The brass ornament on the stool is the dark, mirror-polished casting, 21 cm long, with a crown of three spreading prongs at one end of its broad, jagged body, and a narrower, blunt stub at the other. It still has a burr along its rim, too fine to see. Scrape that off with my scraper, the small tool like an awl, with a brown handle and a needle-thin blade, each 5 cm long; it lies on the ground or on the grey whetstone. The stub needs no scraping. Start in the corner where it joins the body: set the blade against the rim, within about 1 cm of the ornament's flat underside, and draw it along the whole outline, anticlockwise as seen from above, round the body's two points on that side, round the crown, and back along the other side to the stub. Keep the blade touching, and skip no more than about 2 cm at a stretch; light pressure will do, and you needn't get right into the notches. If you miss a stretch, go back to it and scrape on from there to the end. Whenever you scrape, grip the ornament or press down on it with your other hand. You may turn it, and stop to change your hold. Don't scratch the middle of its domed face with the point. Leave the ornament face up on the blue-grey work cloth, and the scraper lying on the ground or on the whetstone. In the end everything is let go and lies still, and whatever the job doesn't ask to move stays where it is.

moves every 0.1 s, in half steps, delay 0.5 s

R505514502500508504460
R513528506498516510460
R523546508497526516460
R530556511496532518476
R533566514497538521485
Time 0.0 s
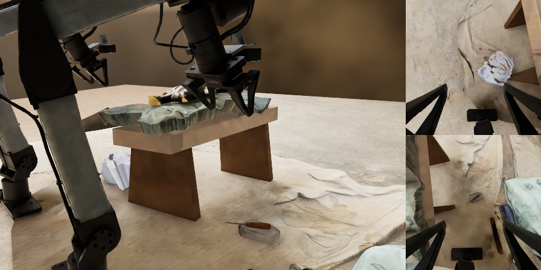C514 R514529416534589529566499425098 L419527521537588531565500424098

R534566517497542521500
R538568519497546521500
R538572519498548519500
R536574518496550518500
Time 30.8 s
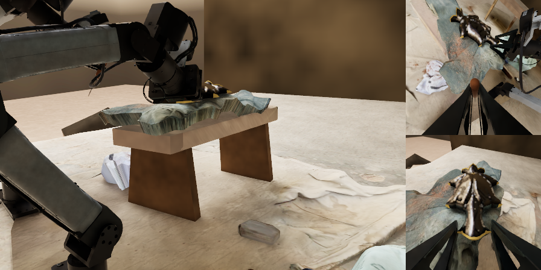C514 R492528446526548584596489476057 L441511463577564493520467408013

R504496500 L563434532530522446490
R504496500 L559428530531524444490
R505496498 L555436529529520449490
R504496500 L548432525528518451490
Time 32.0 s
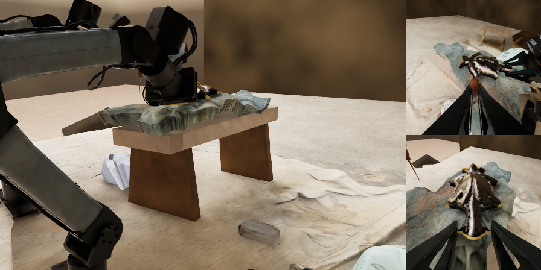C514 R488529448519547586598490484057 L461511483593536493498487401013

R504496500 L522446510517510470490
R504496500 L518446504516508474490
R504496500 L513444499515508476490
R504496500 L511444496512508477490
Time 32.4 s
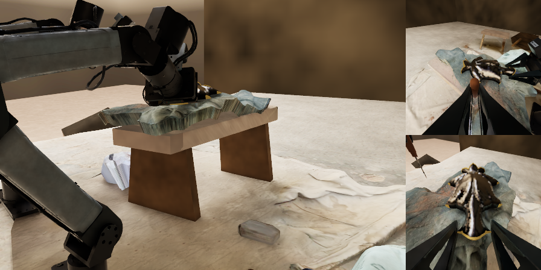C514 R488529448519548586598490484057 L463510485595531493495491401013

R504496500 L509446495512508477490
R504496500 L508446497511506479490
R504496500 L508448497511506479490
R504496500 L505452498510506482490
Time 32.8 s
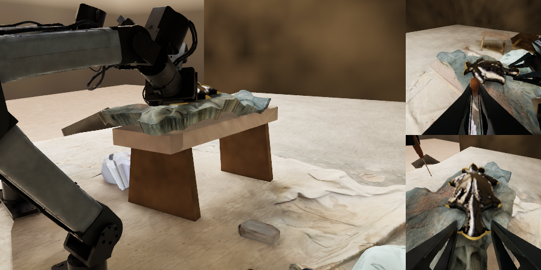C514 R488529448519548586598490484057 L465511487596529492494493400013

R504496500 L505458498507504484490
R503496499 L503466499506502487490
R503496499 L503472499504500491490
R503496499 L500482500
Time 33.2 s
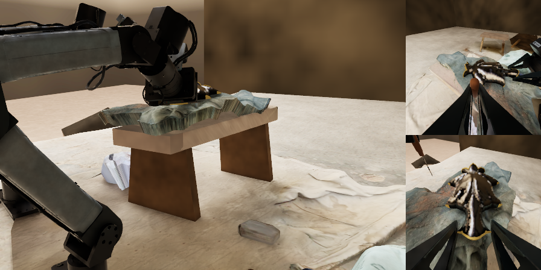C514 R488529448519548586598490484057 L465510487596527492493494400013

R503496499 L500490500
R503496499
R503496499 L498504499
L498504499
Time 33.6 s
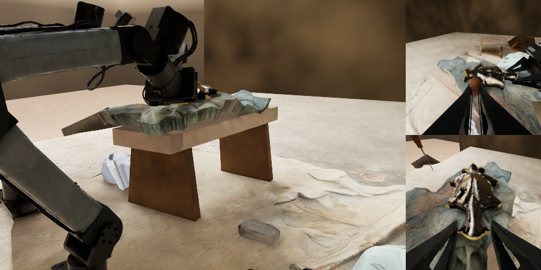C514 R488529448519548586598490484057 L466506487597521490490498400013

L498504499
L500504500
L500504500
L499504502
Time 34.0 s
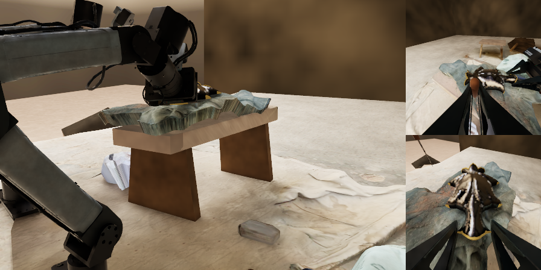C514 R488529448519547586598490484057 L466503487598519490490500400013

L499504502
L499504502
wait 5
L509482489500502500490
L521466477500504500490
L541456461503510499490
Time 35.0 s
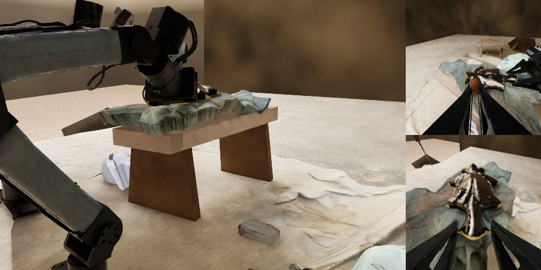C514 R488529448519547586598490484057 L466504487598519491491499400013

L554464452502512501490
L547486462501510503490
L552500462500510504490
L556502457502512505490
L561498450503516503490
L563500447505518504490
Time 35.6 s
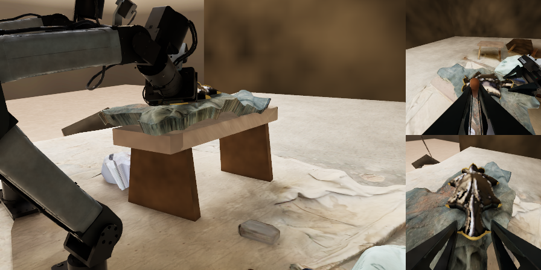C514 R488529448519547586598490484057 L470497483598517487487501401013

L563504447508520506490
L559504445510522507490
L557510440513524510490
L555520435513526515490
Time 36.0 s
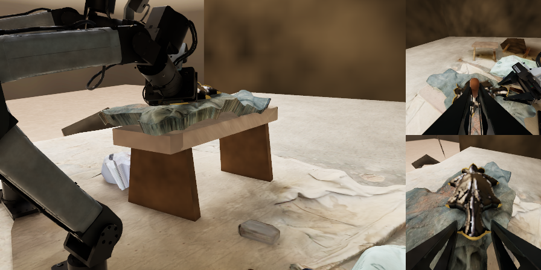C514 R488529448519547586598490484057 L479495475596519480479501402013

L546524435513526515490
L536542437514526517490
L524554441512524518490
L517554446511522516490
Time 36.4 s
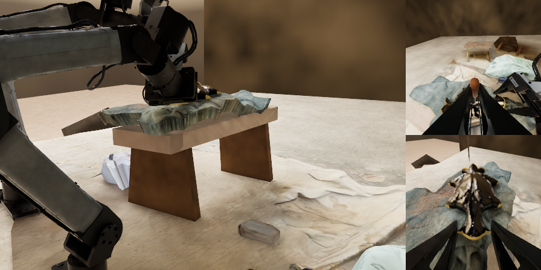C514 R488529448519548586598490484057 L489493466593521471470503405013

L508552456508516512490
L504546467508512508490
L500540474505510504490
L500544480504506506490
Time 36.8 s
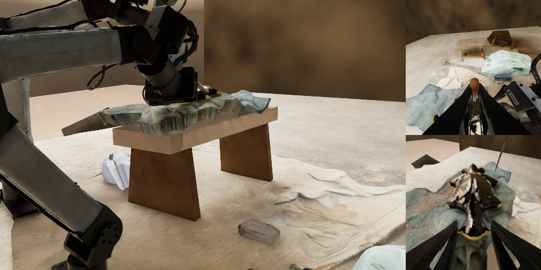C514 R488529448519548586598490484057 L497495457588528462459506409013

L500534485503506503490
L499522487
L499518488502504495490
L496520489502504495490
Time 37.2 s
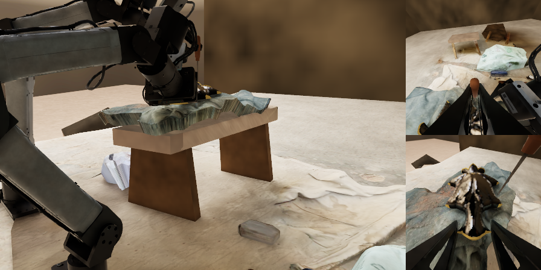C514 R488529448519548586598490484057 L498500451584534458453507412013

L492514488502504495490
L493498490503502493490
L492492492503502493490
L492492492503502493490
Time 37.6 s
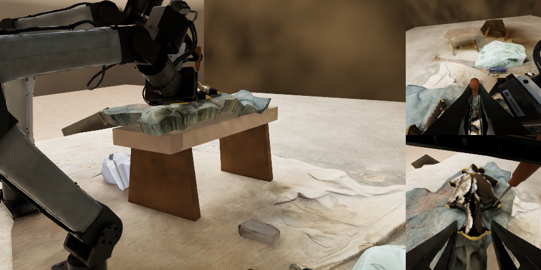C514 R488529448519547586598490484057 L498505450582537457451505413013

L493494495502502495490
L494496493502502495490
L494496493502504495490
L494496493502504495490
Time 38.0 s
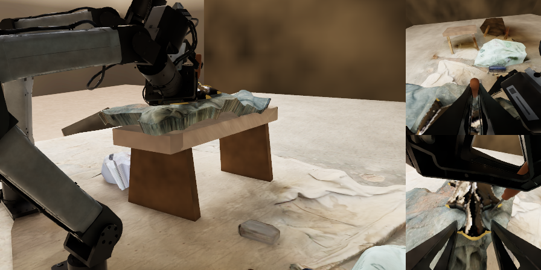C514 R488529448519548586598490484057 L499509449581539456451505413013

L497494497
L497496497
hold
hold
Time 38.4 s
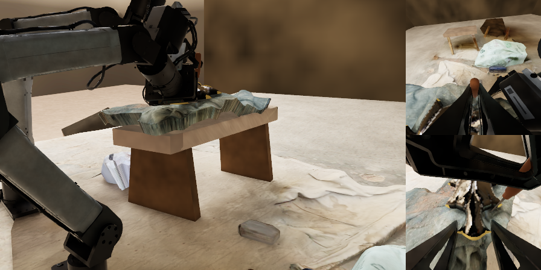C514 R488529448519548586598490484057 L498509449582538457451506413013

hold
hold
hold
L492508508
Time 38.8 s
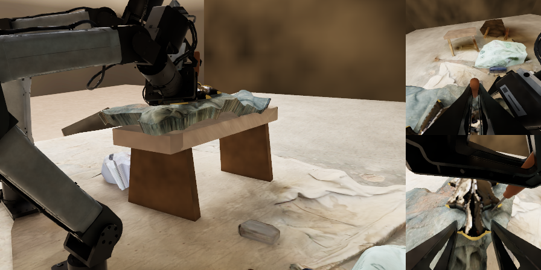C514 R488529448519547586598490484057 L498508448582536456451508413013

L485516515
L485514535493498506490
L485510548484498512490
L493512547485496515490
L499516537488494517490
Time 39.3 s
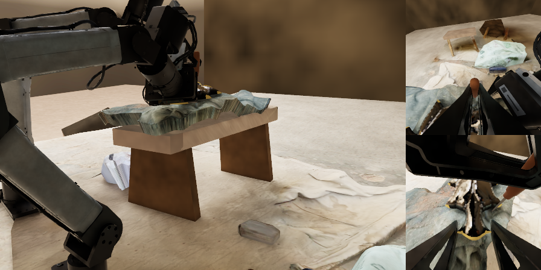C514 R488529448519547586598490484057 L498508448582536456450508414013

L512518523493494516490
L520518520493492516490
L530520517495492515490
L535520515496492514490
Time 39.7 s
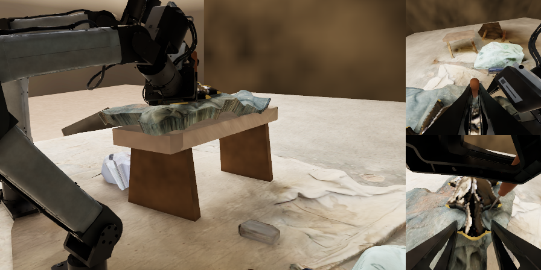C514 R488529448519547586598490484057 L496507450582533453448507415013

L537518514497490512490
L538514512498490510490
L538512512500488509490
L540514513501488507490
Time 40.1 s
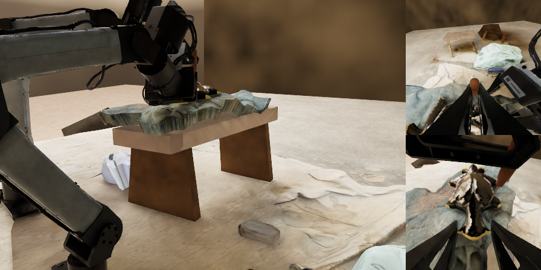C514 R488529448519548586598490484057 L497507452581533452449504414013

L541516516501484507490
L542518518500482509490
L545514522500480509490
L546514525501478507490
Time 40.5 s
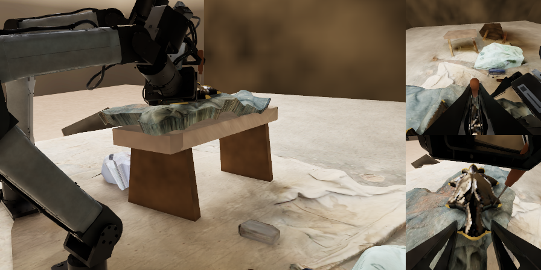C514 R488529448519547586598490484057 L500507453582534453450502414013

L535516524499480508490
L523520523499482508490
L509518519499488508490
L500518515499492506490
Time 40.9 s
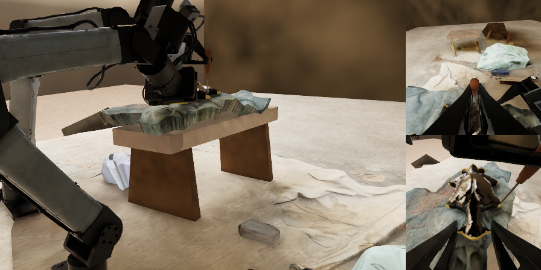C514 R488529448519547586598490484057 L504507453583535457453503412013

L481520514499500506490
L461522514499504506490
L463506514498502504490
L471502516
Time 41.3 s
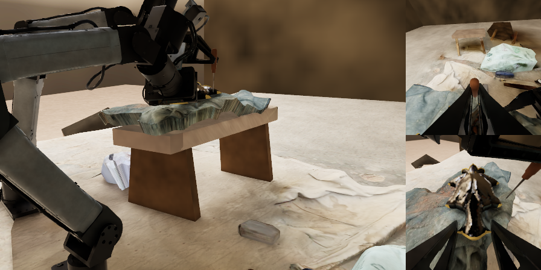C514 R488529448519547586598490484057 L508506455586535462459503409013

R507500499 L480502520498492505490
R510500498 L485502524498488505490
R510500498 L487502536498480505490
R510500498 L489502545498472505490
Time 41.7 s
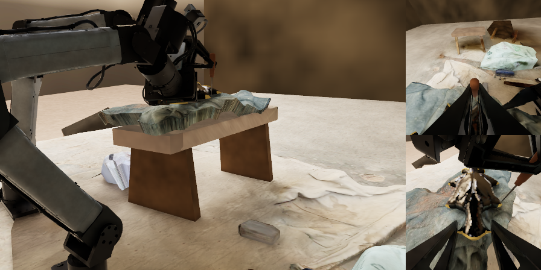C514 R487529448518547586598490485057 L506509456585536462458504409013

R510500498 L490502552499468506490
R510500498 L491502560499464506490
R507500499 L493504560499462506490
R504500500 L495510561499462508490
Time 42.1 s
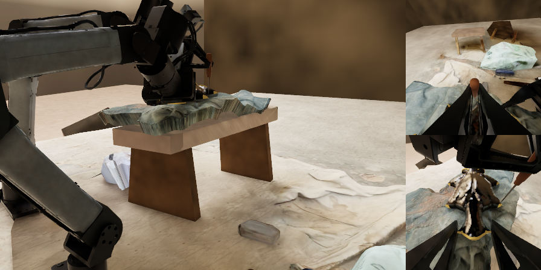C514 R486528449516547587599491487057 L505509456586535462458504409013

L503516563500464509490
L508520562500466509490
L514522558500468509490
R496500500 L518520558500470509490
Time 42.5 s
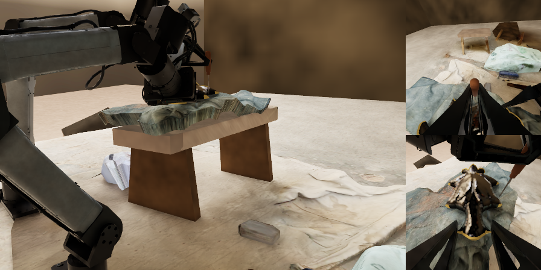C514 R487529448518547586598490485057 L504507460589534470467504406013

R495502502 L526520555500474509490
R495502502 L532518551499478508490
R493502501 L537518549499482508490
R491502500 L538518543499486508490
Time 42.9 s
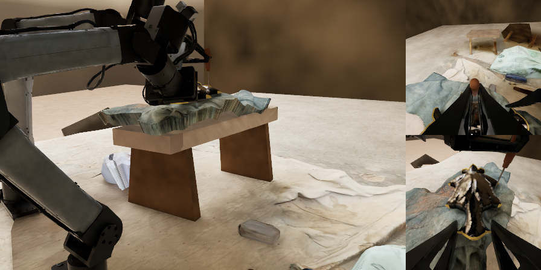C514 R488528448520547586598489484057 L504506464592533481478505403013

R490502502 L530516537499490508490
R490502502 L527514534499490508490
R491502500 L526516531499490508490
R491502500 L527516529499490506490
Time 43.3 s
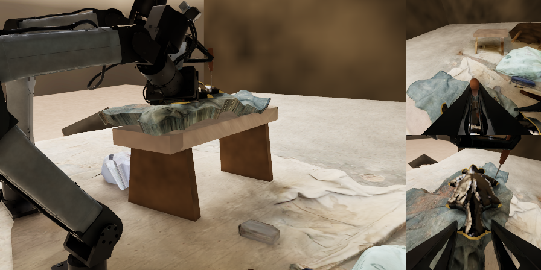C514 R489528448521547586598489482057 L507506469593534488485506401013

R491502500 L527518529499492506490
R491502500 L527518529499492506490
R493502501 L528516530499492506490
R493502501 L525516528499492506490
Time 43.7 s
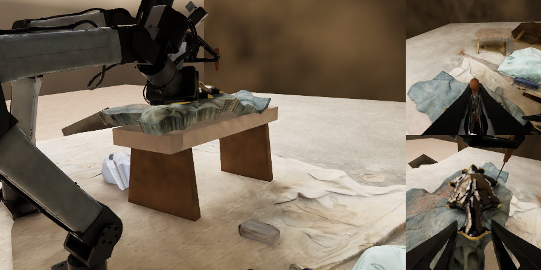C514 R489528448521547586598489482057 L510506471593535489487505401013

R493502501 L519518526499492506490
R493502501 L513520525499492506490
R493502501 L511518525499492506490
R493502501 L511518525499492506490
